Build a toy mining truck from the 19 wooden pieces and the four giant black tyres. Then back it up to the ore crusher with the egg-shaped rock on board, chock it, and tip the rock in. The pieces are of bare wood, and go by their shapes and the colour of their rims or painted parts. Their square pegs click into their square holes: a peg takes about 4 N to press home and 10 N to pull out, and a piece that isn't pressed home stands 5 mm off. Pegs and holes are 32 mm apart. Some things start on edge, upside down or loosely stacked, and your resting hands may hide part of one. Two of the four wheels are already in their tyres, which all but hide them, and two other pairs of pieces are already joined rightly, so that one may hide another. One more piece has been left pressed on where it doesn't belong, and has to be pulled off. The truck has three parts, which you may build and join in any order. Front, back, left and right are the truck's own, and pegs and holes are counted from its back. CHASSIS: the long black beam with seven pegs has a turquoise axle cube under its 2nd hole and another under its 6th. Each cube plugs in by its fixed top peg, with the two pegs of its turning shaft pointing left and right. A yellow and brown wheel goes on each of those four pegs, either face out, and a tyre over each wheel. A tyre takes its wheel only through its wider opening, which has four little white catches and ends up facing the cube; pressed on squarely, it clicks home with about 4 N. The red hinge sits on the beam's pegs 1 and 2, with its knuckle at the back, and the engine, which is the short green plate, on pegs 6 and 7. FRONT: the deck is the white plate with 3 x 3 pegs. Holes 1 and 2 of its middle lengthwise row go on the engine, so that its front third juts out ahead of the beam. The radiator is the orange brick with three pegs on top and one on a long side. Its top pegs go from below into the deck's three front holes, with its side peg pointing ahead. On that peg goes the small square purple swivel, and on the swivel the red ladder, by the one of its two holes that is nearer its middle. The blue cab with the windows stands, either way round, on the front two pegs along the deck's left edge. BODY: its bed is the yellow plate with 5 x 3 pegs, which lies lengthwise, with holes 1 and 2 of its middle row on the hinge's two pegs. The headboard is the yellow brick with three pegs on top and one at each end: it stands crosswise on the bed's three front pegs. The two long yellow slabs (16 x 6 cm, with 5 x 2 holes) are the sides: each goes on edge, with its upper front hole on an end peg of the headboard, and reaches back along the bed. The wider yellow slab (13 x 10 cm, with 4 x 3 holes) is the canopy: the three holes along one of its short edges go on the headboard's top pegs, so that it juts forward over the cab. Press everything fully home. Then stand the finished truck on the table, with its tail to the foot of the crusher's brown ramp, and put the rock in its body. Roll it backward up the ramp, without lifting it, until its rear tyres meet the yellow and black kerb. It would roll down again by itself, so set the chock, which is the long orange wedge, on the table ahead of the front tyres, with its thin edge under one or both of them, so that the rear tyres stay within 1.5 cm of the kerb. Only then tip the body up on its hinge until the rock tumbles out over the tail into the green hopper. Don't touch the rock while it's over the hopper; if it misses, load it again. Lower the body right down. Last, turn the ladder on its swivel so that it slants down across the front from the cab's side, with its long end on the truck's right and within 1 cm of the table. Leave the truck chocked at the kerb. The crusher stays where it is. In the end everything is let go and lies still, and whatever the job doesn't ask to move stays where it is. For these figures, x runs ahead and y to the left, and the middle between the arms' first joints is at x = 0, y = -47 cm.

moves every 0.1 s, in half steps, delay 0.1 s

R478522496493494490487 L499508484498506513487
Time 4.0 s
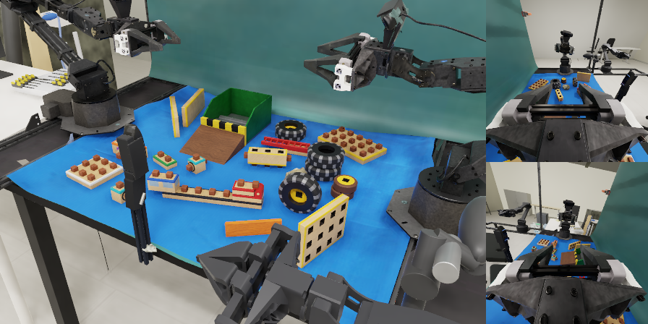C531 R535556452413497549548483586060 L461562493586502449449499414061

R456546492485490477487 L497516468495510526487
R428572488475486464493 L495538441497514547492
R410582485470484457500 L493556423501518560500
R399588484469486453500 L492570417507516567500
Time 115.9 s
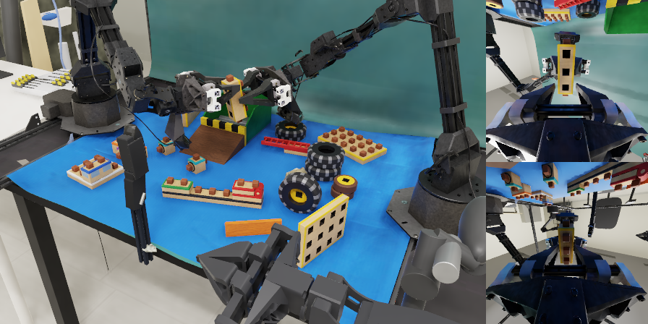C531 R497588473415520451550501414031 L495580471587505549450503587047

L481500491
L484498494
L483498493
L483498493
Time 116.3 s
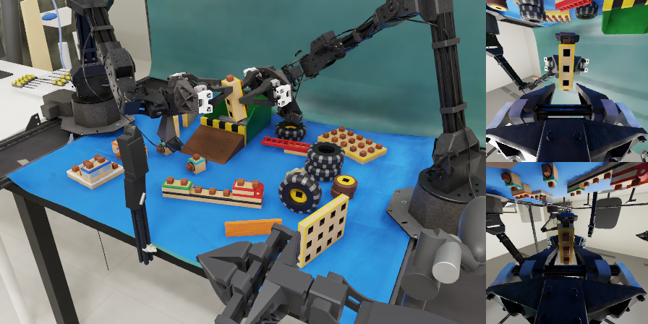C531 R497588473415520451550501414031 L493580470587505550450503587047

L485498492
L486498494
L485496492
L491496497
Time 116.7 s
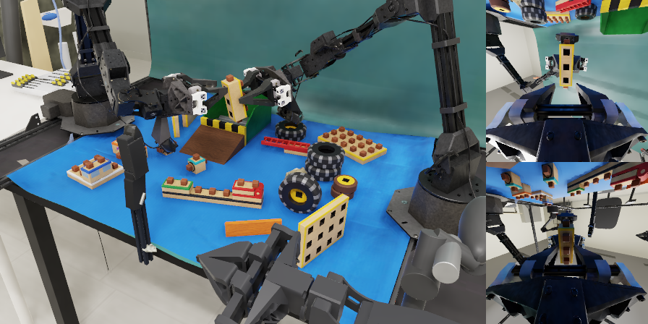C531 R497588473415520451550501414031 L490580468587505550450503587047

L495498497
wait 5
L500496500
L500496500
hold
hold
hold
R531500505507500489490
R562502511514500477490
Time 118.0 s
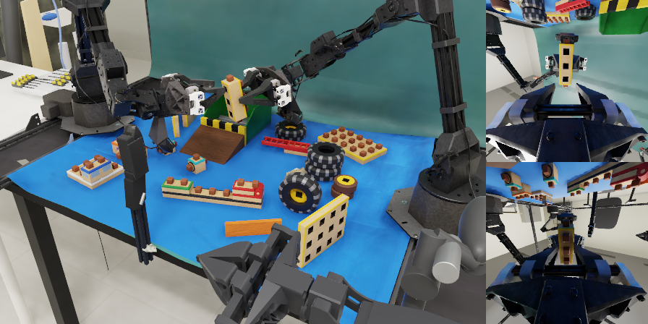C531 R498588472416522450552501414031 L489580468587505550450503587047

R606512520526500461490
R636528528533500450490
R648542529536500445490
R650548526536498445490
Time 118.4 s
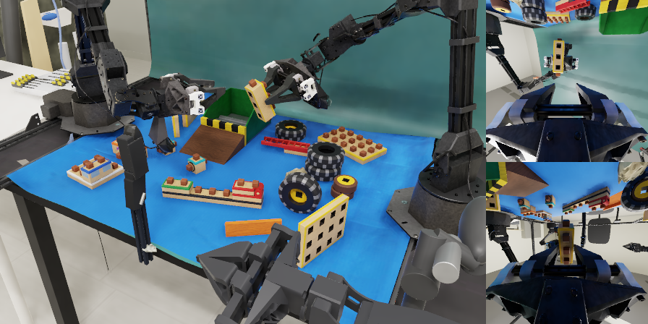C531 R518591476427551455553502415031 L489580468587505550450503587047

R647554523535498443490
R647556523535498443490
R647558525535498443490
R649560524536498445490
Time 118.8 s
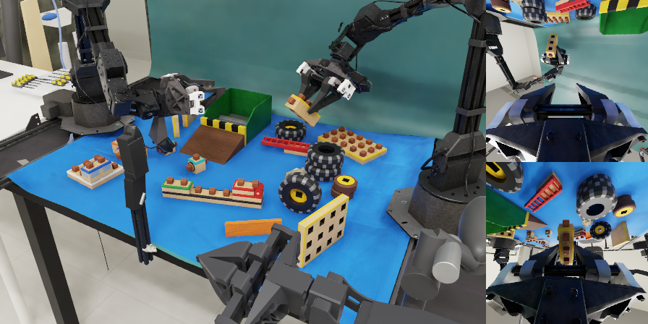C531 R544599480450580468557503418031 L489579468587505550450503587047

R649564524534498446490
R649566524533498444490
R647570525533498444490
R645572523534498446490
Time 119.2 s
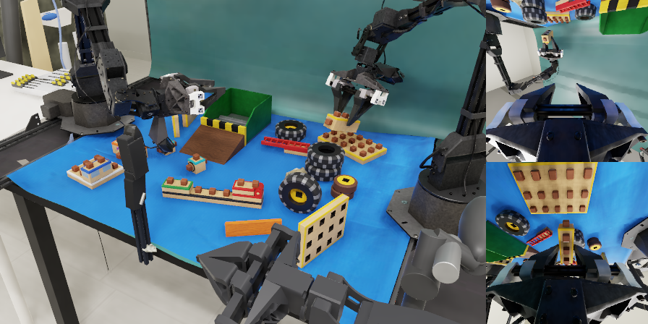C531 R569610483479597487559502419031 L489579468587505550450503587047

R612564519525498459490
R579554514518498470490
R542534508509498483490
R521520502503498491490
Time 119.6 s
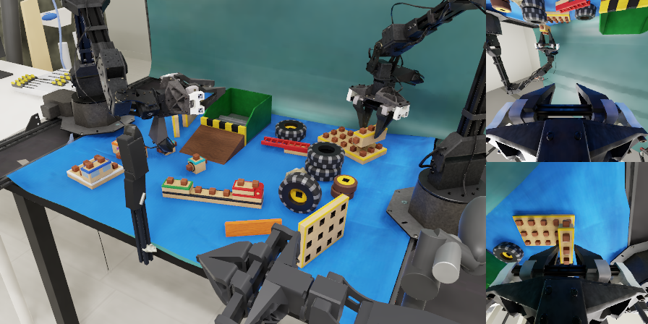C531 R583618486498600500560501420031 L489579468587505550450503587047

R513512500
R508510500
R509510502
R509510502
